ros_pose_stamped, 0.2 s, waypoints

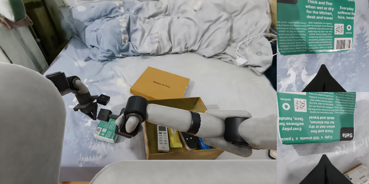R 371 123 72, 34 24 -91, 93 -26 27, 0. L 414 259 71, -34 -25 -91, -93 25 28, 0. Base. Camera 65 59 602, 70 0 -72, 0 -100 0
right_pose: {position: {x: 0.3708, y: 0.1228, z: 0.0716}, orientation: {x: 0.764, y: 0.610, z: 0.212, w: 0.011}}
right_gripper: {position: 0.0000}
left_pose: {position: {x: 0.4143, y: 0.2592, z: 0.0707}, orientation: {x: 0.611, y: -0.762, z: -0.011, w: 0.214}}
left_gripper: {position: 0.0000}
base: {forward: 0.0000, left: 0.0000, turn_left: 0.000}

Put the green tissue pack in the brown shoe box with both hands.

right_pose: {position: {x: 0.3758, y: 0.1277, z: 0.0430}, orientation: {x: 0.765, y: 0.610, z: 0.207, w: 0.016}}
left_pose: {position: {x: 0.4102, y: 0.2604, z: 0.0390}, orientation: {x: 0.614, y: -0.757, z: -0.017, w: 0.221}}
base: {forward: 0.0000, left: -0.0001, turn_left: -0.001}
